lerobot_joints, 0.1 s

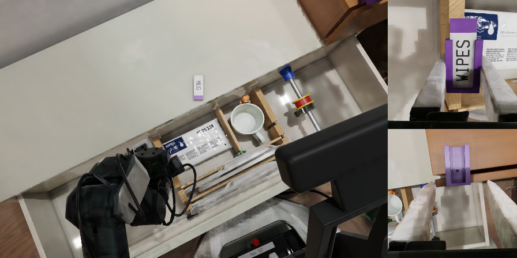R joints -13 84 -78 18 10 -4, 446 -386 235, 51 -3 -86, -8 -100 -1, 56. L joints -21 130 -45 -57 6 -20, 342 165 -95, 38 -23 -89, 6 -96 28, 34. Camera 251 119 762, 17 -7 -98, -40 -92 0
{"right_j1.pos": -13.3, "right_j2.pos": 84.0, "right_j3.pos": -78.2, "right_j4.pos": 18.3, "right_j5.pos": 9.9, "right_j6.pos": -4.0, "right_grip.pos": 56, "left_j1.pos": -21.0, "left_j2.pos": 130.3, "left_j3.pos": -45.2, "left_j4.pos": -57.3, "left_j5.pos": 6.3, "left_j6.pos": -20.4, "left_grip.pos": 34}

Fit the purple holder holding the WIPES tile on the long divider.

{"right_j1.pos": -13.3, "right_j2.pos": 84.0, "right_j3.pos": -78.2, "right_j4.pos": 18.3, "right_j5.pos": 9.9, "right_j6.pos": -4.0, "right_grip.pos": 57, "left_j1.pos": -24.6, "left_j2.pos": 130.6, "left_j3.pos": -49.3, "left_j4.pos": -49.5, "left_j5.pos": 16.0, "left_j6.pos": -19.5, "left_grip.pos": 0}
